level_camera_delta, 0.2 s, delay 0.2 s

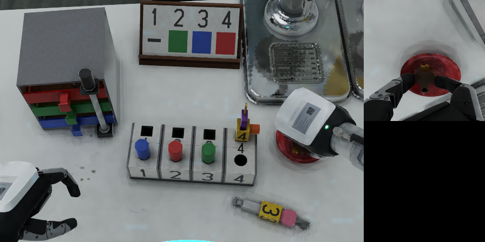R 200 798 387, 20 97 14, -71 5 70, 27, tips 11 111 169, 7 159 176, -1 112 105, -22 117 102, -41 128 102. L -189 710 239, 70 72 2, 7 -9 99, 34, tips 13 109 163, 20 164 177, 17 111 102, 38 117 97, 57 126 93. Camera 843, -2 88 48, 100 3 0

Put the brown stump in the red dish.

R503485513505502501473t500500500i500500500r500500500 L500500500500500500507t500500500i500500500
